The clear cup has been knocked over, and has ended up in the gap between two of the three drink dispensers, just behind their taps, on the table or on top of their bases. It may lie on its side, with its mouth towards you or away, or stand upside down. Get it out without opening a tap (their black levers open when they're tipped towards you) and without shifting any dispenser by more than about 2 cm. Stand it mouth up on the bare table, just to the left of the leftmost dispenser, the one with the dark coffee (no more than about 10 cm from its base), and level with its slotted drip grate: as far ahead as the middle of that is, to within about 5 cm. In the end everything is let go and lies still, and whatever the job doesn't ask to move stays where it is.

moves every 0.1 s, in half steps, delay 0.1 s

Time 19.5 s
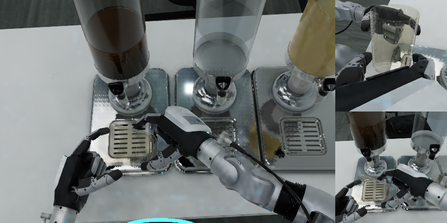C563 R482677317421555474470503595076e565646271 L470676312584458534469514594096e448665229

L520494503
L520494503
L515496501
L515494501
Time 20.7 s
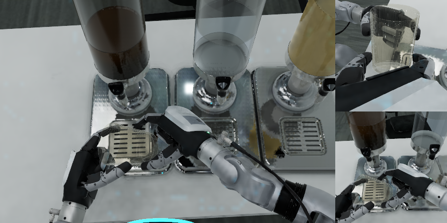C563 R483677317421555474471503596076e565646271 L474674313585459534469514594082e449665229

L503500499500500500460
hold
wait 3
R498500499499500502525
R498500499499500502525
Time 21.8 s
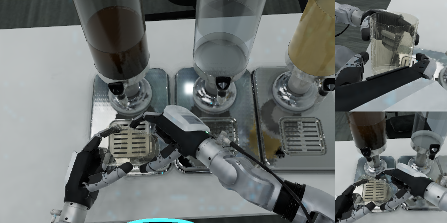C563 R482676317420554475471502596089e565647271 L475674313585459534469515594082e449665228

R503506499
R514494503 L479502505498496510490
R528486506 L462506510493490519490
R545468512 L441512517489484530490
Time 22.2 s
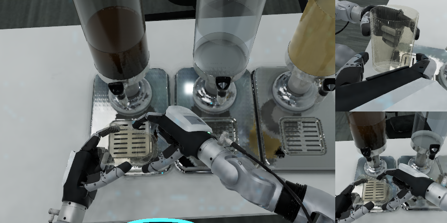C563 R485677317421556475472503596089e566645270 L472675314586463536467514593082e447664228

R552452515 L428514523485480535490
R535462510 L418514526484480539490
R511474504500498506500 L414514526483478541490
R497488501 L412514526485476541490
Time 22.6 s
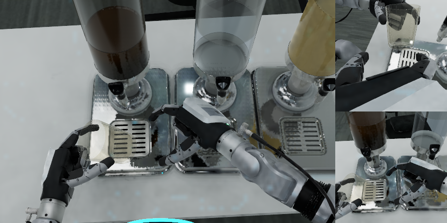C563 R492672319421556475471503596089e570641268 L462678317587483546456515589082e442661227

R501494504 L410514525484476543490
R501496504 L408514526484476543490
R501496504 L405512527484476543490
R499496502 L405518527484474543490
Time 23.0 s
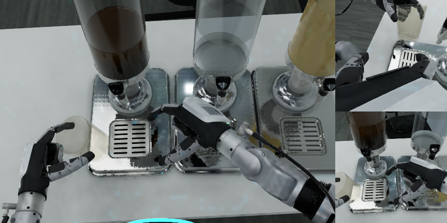C563 R491671319421555474471503596089e570641268 L447682321581512557442511581082e436657228

L405520527486474544490
L429514521493482531490
L438522518494484528490
L443532517496486524490
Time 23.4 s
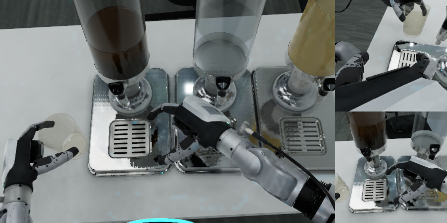C563 R491671319420555474471503596089e570641268 L437686324572529562434505575082e433657231

L446536514494486521490
L458534510496490516490
L469528508500494511490
L478524509501496509490
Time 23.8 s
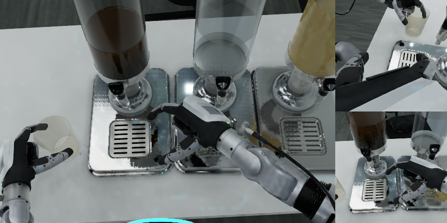C563 R491671319420555474471503596089e570641268 L432693326567537564430503572082e434658234

L479514505501496509490
L481510506502496507490
L481510506502496507490
L482516504501496504490
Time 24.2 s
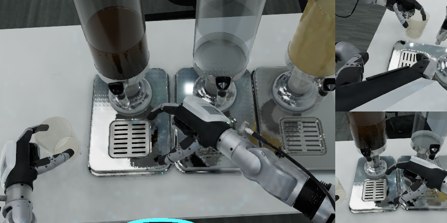C563 R491671319420555474471503596089e570641268 L432695327567536565430501572082e434659235

L481518500498496506490
L481522500496496505490
L480526497494496504490
L481528495494494504490
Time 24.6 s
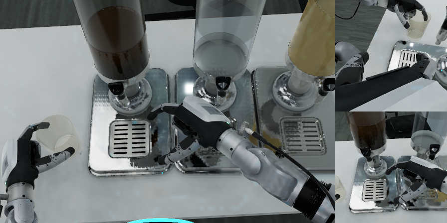C563 R491671319420555474471503596089e570641268 L432696329567535565431498572082e435660236

L479526492492494504490
L479526492490494503490
L477524492490494505490
L478524490490494505490
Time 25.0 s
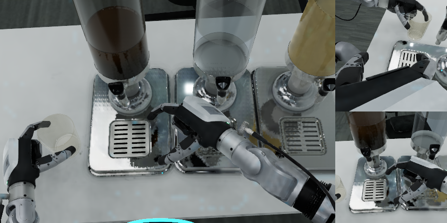C563 R491671319420555474471503596089e570641268 L433696329568534565431498572082e435660237

L478524490490494505490
L478524490490494505490
L478524490490494503490
L478524490490494503490
L489512494495496502490
L498502499500500500490
L498504499500500500520
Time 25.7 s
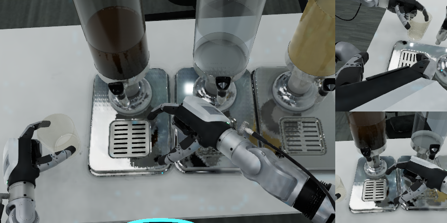C563 R491671319420555474471503596089e570641268 L433696329567534565431498572082e435660237

L497504497500500500520
L497504497497500501516
L494500500499498502505
L492494504
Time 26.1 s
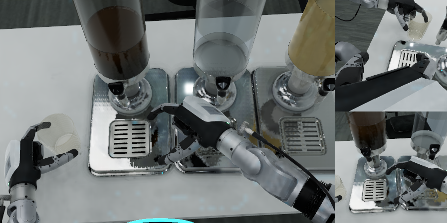C563 R491671319420555474471503596089e570641268 L433698328568535565431500573090e436660237

L492492504
L494492504
L486486497
L481484489
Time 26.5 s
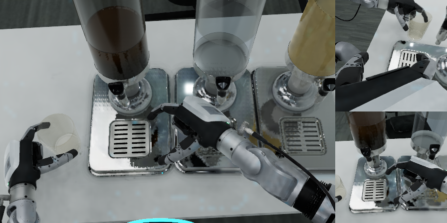C563 R491671319420555474471503596089e570641268 L432697328567535565431499572090e435660236

L474478478
L473476475
L478478484
L481480487
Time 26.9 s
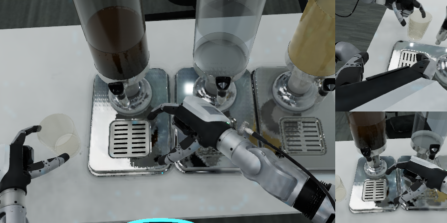C563 R491671319420554474471503596089e570641268 L428694324567536565431498572090e434658233

L482484485
L480484484
L483484488
L485486488
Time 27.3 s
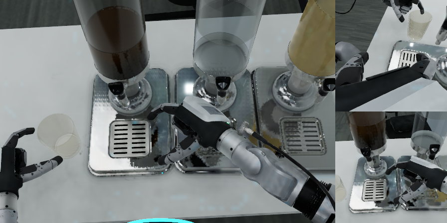C563 R491671319420554474471503596089e570641268 L425692322567536565431498572090e433656232

L485488488
L485488488
L485488488
L488490491
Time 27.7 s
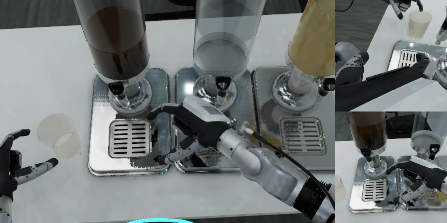C563 R491671319420554474471503596089e570641268 L424691320567536565431498572090e432655230

L492492497
L494496498
L494498498
L494498498
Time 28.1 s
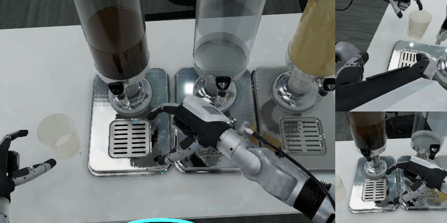C563 R491671319420554474471503596089e570641268 L424690320567535565431498573090e432655230

L494498498
L494500498
L496500499
hold
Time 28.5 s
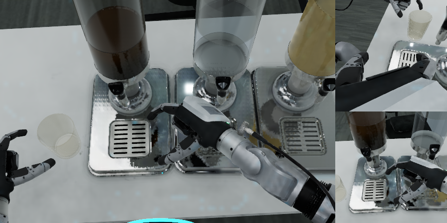C563 R491671319420554474471503596089e570641268 L423690320567535565431498572090e432655230

hold
hold
hold
hold
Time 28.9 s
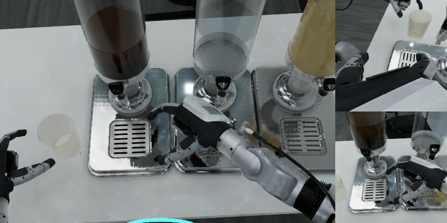C563 R491671319420554474471503596089e570641268 L423690320567535565431498572090e432655230

hold
hold
hold
hold
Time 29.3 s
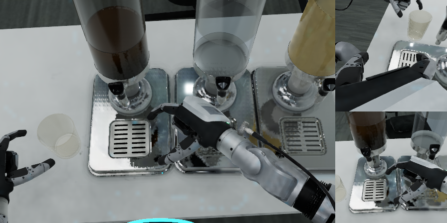C563 R491671319420554474471503596089e570641268 L423690320567535565431498572090e432655230

hold
hold
hold
hold
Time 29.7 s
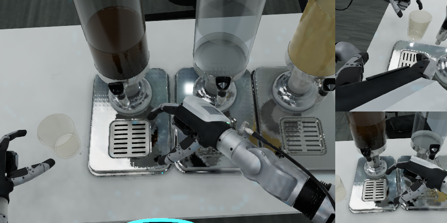C563 R491671319420554474471503596089e570641268 L423690320567535565431498572090e432655230

done
